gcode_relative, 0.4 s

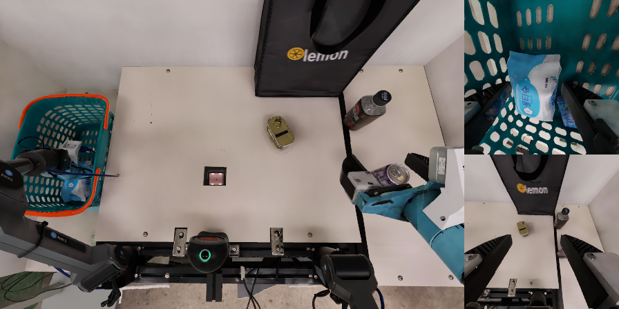R 204 -280 461, 75 1 -66, 3 -100 2, 92. L 258 538 39, -3 31 -95, -1 -95 -31, 92. Camera 111 -25 834, 28 1 -96, 0 -100 -1

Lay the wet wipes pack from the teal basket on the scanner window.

T2 G91 G1 X0.5 Y-8.5 Z2.5 A-3.1 B0.0 C-0.3 S92.4
